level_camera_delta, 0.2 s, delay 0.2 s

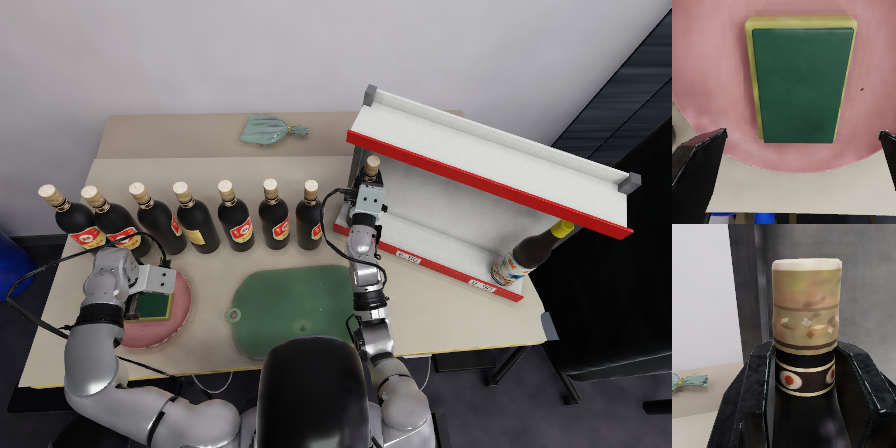R 126 624 485, 14 -18 97, 99 0 -14, 28. L -350 774 246, -11 99 -1, 7 -1 -100, 81. Camera 855, 7 87 49, 100 -8 0

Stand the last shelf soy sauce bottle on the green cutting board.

R497429492511499501472 L500500500500500500501
